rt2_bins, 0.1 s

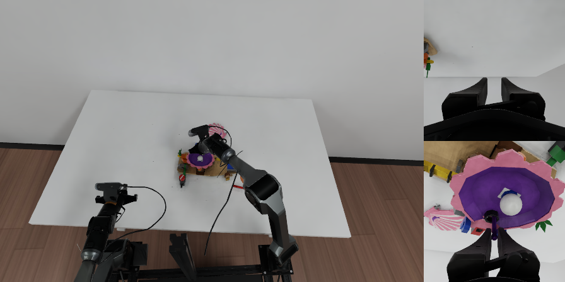R 434 7 146, 46 23 -86, -40 92 4, 7. L 217 314 175, 81 7 -59, -7 100 2, 18. Camera -156 -22 1053, 57 -2 -82, 1 -100 3

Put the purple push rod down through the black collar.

0 128 128 126 128 128 128 246 128 128 128 128 128 128 208
